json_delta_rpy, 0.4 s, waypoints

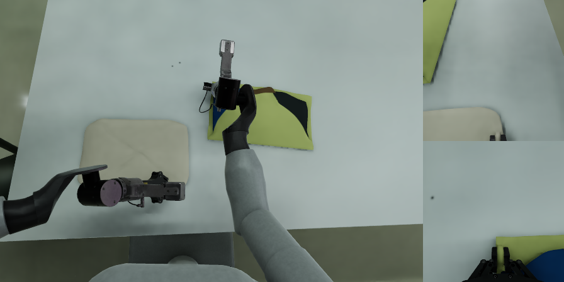R 647 -122 24, 58 3 -81, -9 -99 -10, 9. L 296 32 31, 18 -57 -80, -98 0 -22, 9. Camera 139 -12 873, 34 -10 -94, -4 -99 9

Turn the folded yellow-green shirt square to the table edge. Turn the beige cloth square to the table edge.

{"right": {"position": {"x": 15.0, "y": -0.9, "z": 1.9}, "rotation": {"roll": 0.7, "pitch": 0.0, "yaw": -2.6}, "grip": 0.00}, "left": {"position": {"x": 0.1, "y": 0.1, "z": 0.1}, "grip": 0.00}}
